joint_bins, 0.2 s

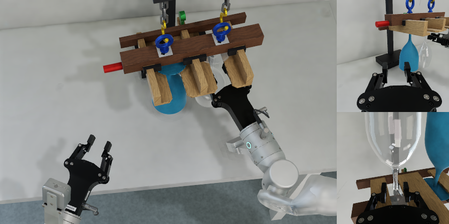R joints 70 41 -102 -92 -111 29 34, 616 -85 173, 92 39 5, -39 92 0, 30. L joints -49 72 95 -117 -48 -37 33, 459 172 181, 89 -42 15, -43 -90 0, 29. Camera 93 53 1040, 45 -2 -89, -5 -100 0

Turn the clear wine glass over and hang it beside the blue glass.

127 135 126 119 124 129 132 114 128 128 128 128 128 128 128 111
